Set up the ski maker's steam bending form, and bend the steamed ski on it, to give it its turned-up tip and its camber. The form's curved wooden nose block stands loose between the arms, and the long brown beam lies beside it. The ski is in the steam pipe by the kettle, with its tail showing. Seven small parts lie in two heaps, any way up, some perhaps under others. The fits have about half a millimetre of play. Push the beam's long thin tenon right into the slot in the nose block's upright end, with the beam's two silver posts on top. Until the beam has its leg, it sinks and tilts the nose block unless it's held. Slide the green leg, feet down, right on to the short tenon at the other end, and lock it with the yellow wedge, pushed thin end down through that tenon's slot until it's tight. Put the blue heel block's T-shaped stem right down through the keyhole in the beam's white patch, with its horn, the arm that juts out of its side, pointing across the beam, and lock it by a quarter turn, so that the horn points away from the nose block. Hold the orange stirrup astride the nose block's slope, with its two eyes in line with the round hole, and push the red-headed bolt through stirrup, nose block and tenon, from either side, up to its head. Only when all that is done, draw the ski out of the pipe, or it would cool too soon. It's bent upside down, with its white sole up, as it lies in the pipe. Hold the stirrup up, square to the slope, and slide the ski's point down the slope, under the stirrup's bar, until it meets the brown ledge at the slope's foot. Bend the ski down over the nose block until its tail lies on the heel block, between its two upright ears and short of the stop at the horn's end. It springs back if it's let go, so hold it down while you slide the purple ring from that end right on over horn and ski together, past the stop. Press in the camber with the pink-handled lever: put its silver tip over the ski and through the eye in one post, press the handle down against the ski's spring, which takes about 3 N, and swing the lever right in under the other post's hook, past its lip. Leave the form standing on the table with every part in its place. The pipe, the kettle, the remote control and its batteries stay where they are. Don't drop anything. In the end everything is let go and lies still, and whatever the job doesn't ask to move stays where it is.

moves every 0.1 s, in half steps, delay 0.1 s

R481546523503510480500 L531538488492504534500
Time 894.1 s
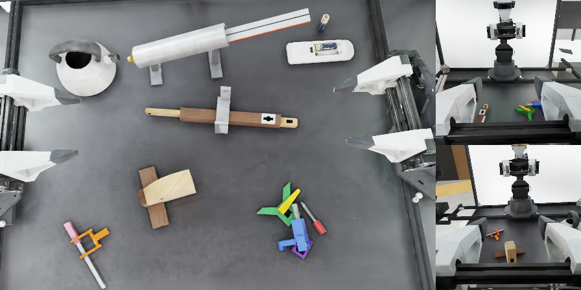C576 R537616288401491489489503599063 L454617283600493505505497400063

R461592548508518458500 L561574477484508567500
R455616560507522446494 L572600470481506589494
R459612562507522446494 L564604467481504593494
R461604554505516448493 L556608469485500593494
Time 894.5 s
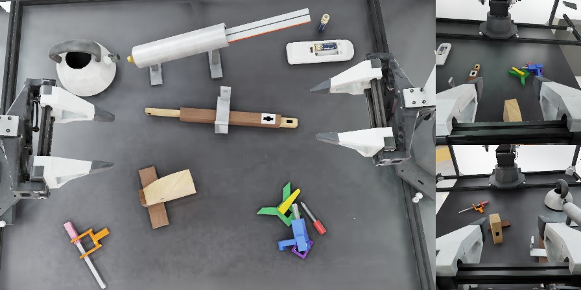C576 R531635296402520499499498600058 L464634280591541501507488401058

R461602552501514450495 L552604471489498592500
R463606552499514448494 L550602471493494592500
R465608552499512448500 L550598473497492592500
R467612550497510448494 L543586476499490584494
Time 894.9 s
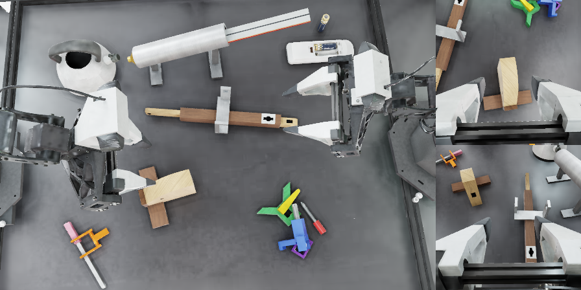C576 R525656304415552506505497600051 L473654277552586501518490402056

R467612548495508450500 L537574482502490572494
R474602539492504456494 L521544487503492550500
R480594531488504461500 L507522490502494534500
R487560521489506477500 L505498490501498514500
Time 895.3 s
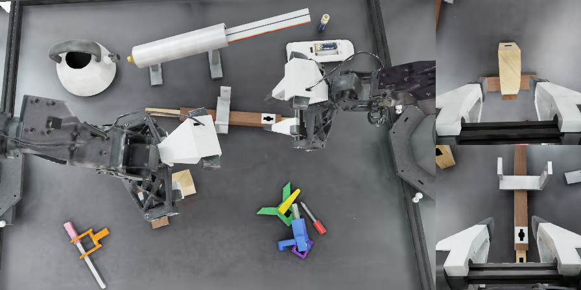C576 R520677310435576505505497600044 L477666275516599504527499404050

R491532516491506487500 L504488492
R493506512496504496500 L509482490
R493494510 L509480490
R494488508 L506482492
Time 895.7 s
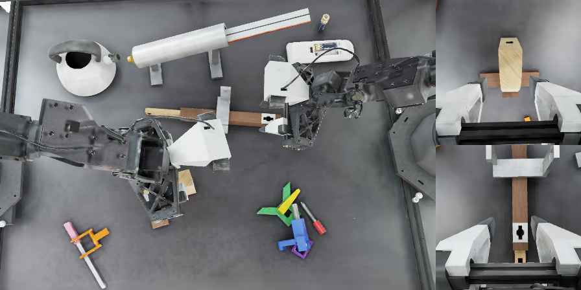C576 R520682311441581504506500600044 L477667275512599504527500404050

R494488508 L506482492
R494488508 L506482494
R494488508 L504484496
R494490508 L502488498
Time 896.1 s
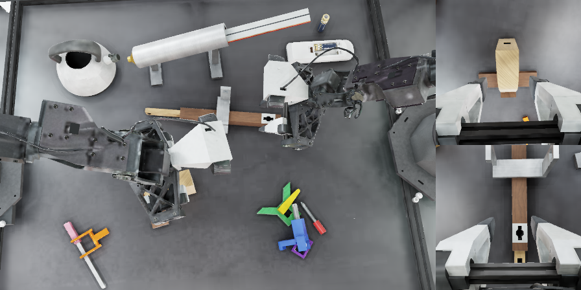C576 R520682311441581504507500600044 L477666274513599504527500404050

R496492504 L502492500
R496492502
R498494502
R498496500
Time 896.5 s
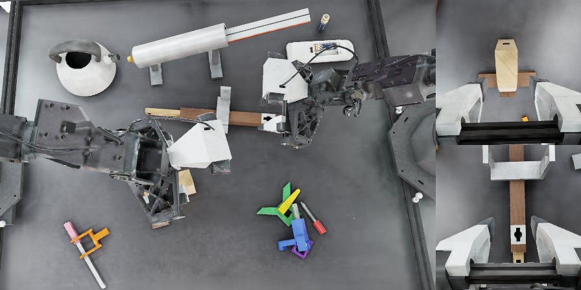C576 R519681312440580504508500600044 L477665274514599504527500404050

hold
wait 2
R492526506498500498500 L492546502500500506500
R481552513498502496500 L486592503499498512500
R479556515496504496500 L490602503499498510500
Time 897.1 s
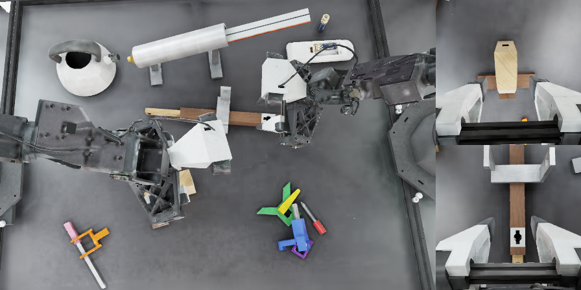C576 R517684312440580504506500600044 L478669274514599504526500404050

R481548511496506496500 L496586504
R484538505496506498500 L500556506500498502500
R484534503 L498540506
R486532499 L494528506
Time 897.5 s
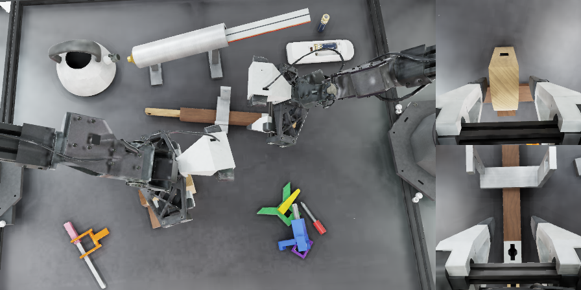C576 R514690315441581505508499600044 L479678274514599503526499404050

R488530497 L490522505
R490526497 L488520507
R490520497496502504500 L488520507
R496516494 L492516506
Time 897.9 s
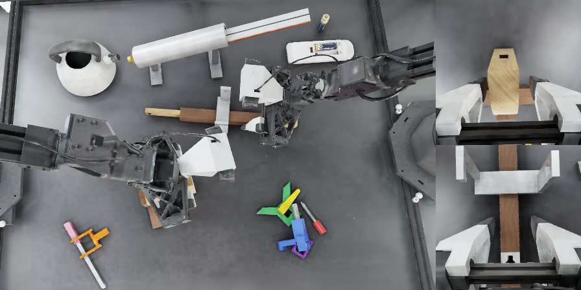C576 R511693315442581505507499600044 L479680274513599503526500404050

R498512494496504504500 L494508504
R502510494494506502500 L498504504
R504512494494504500500
R506512492
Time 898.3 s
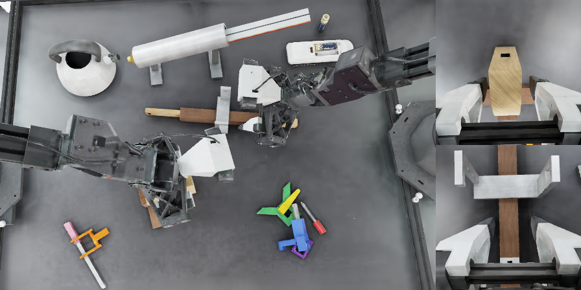C576 R510693315441580506509499600044 L478681274512599503527500404050

R506510492
R508510494
R506508496
R504506496
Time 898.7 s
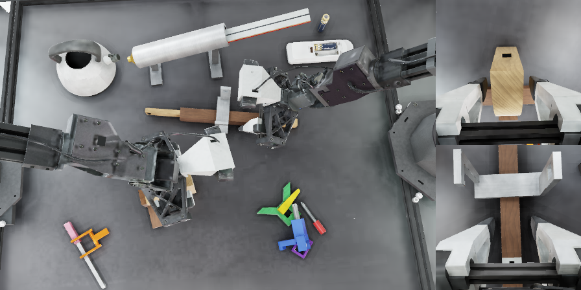C576 R511694315441581504509501600044 L478681274512599504527500404050

R502502498
hold
hold
hold
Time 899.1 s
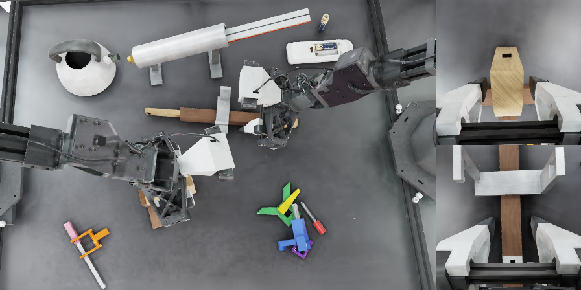C576 R511694315441581504508501600044 L478681274512599504527500404050

R500498500500500500460 L500500500500500500460
R500500500500500500460 L500500500500500500460
R500498500500500500470 L500500500500500500464
R500498500500500500479 L500500500500500500471
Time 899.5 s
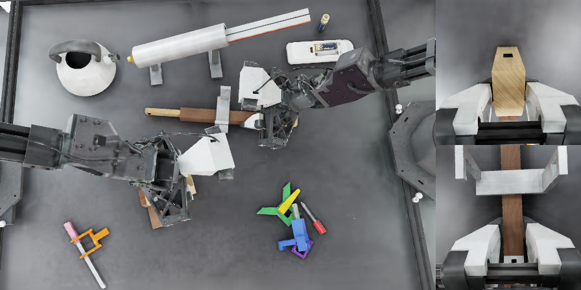C576 R511695315441581504508501600022 L478681274512599504527500404030

R498498500500500500479 L498500500500500500471
R500498502500500500479 L500498500500500498471
R496488502500500502490 L490484505
R494476502 L481466513500496500490
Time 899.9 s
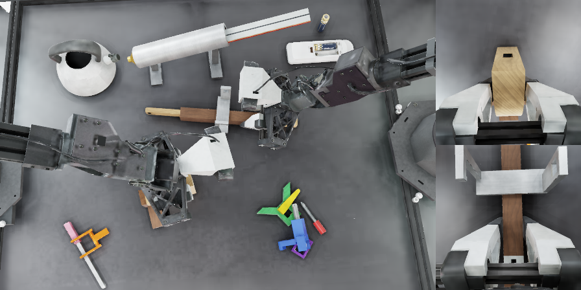C576 R511695314442581504509501600022 L478681275512599504527500404030

R496472504 L459466526500488500490
R498470506 L440472535500482498490
R507468512 L446482529500482496490
R515468521504498502490 L461486522500486496490
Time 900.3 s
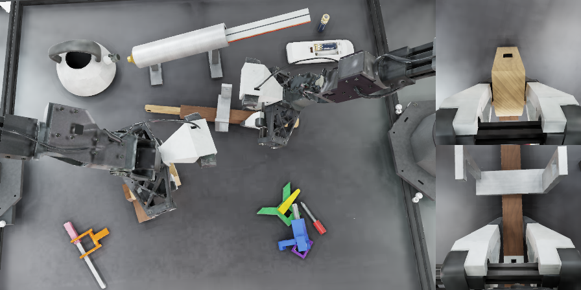C576 R512692314441581503510503599022 L468678280510599505536501407030

R531462516506478502490 L483490509500494496490
R544456508506460502490 L496490504
R552454501504448502490 L502492500
R556462495502444502490 L502490500
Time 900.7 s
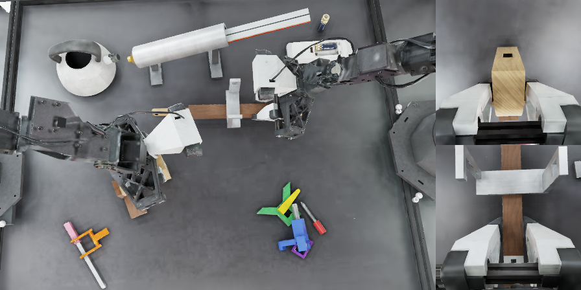C576 R519685316441580493490501599022 L466678281510599505538501408030

R545474478500448500490 L502490500
R534482466500454498490 L504490500
R512490463500468500490 L504492500
R496496466500482500490 L502494500
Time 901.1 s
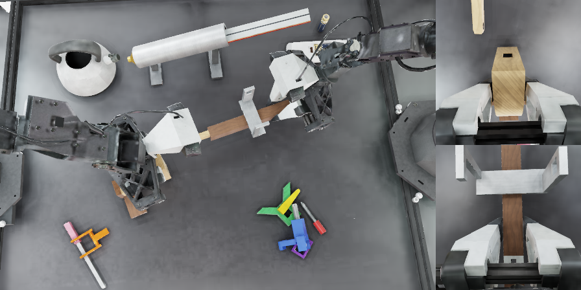C576 R525683312446581477462501592022 L466678281511599505538500408030

R485498475500496502490 L502496500
R481498481
R482498493
R488500499
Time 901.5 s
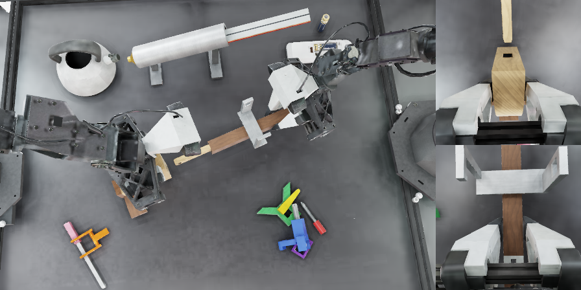C576 R523683308446581476459500591022 L466677281511599505538500408030

R490498501
R490496503
R490496501
R490496501
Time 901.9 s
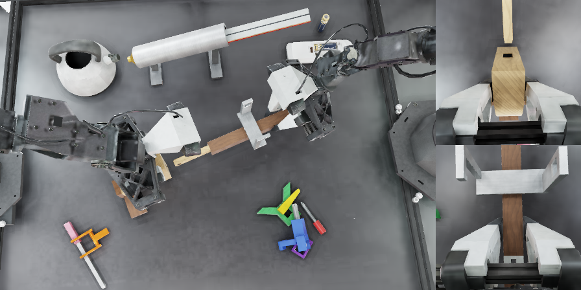C576 R523683308446581476460500592022 L466677281511599505538500408030

R492498502
R494498502
R498498500
hold
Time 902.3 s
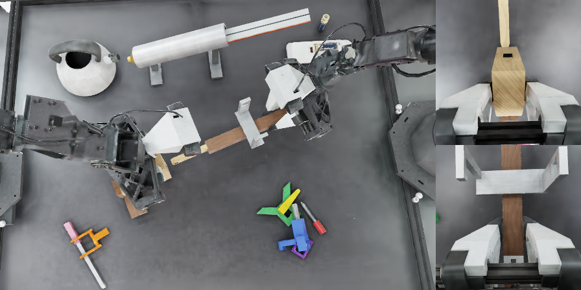C576 R522682308446581476460500592022 L466677281511599505538500408030

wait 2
L508498504
L513494511500498498490
L513496511
L512500507
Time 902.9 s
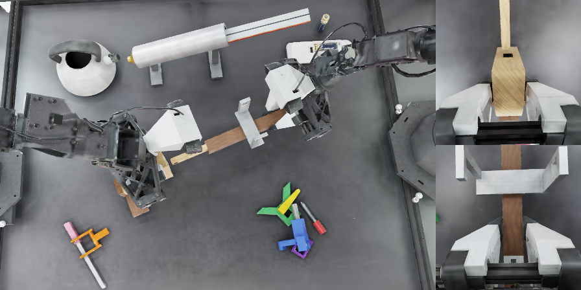C576 R522682308446581476460500592022 L467676282512599505539500408030

L506502502
L504504500
L502506500
L502506500
L502506500
L502504500
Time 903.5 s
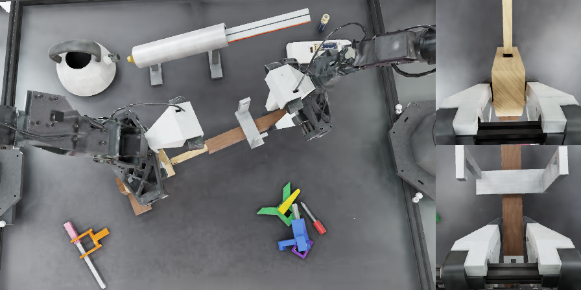C576 R522682308446581476460500592022 L468676282512599505540500408030

hold
hold
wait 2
L504500500
L508500500
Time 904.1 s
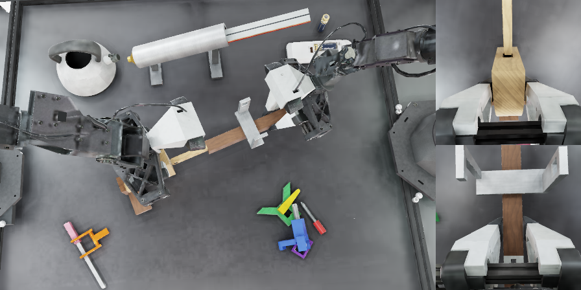C576 R522682308446581476460500592022 L468676282512599505539500408030

L508500502
L508500502
L506500504
L506498502
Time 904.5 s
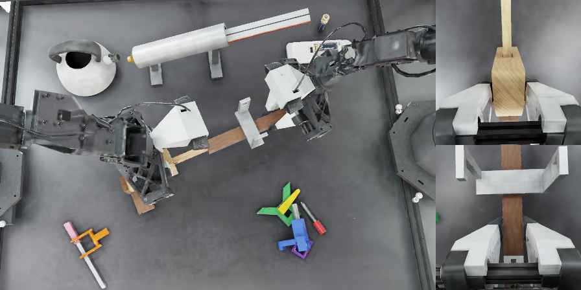C576 R522682308446581476460500592022 L470677283512599505539500408030

L504500502
hold
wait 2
R492500496502500500507 L500500500500500500507
R486500491
